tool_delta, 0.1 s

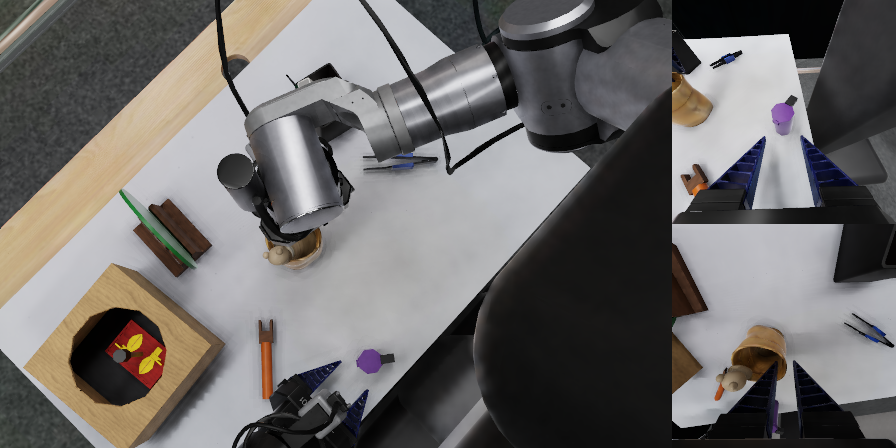R -29 918 153, 0 100 0, 82 0 57, 24. L 19 952 -62, 60 55 58, 69 0 -72, 53. Camera 995, 0 99 16, 100 0 0

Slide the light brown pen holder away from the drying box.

R498500510500500499500 L500500500500500500501
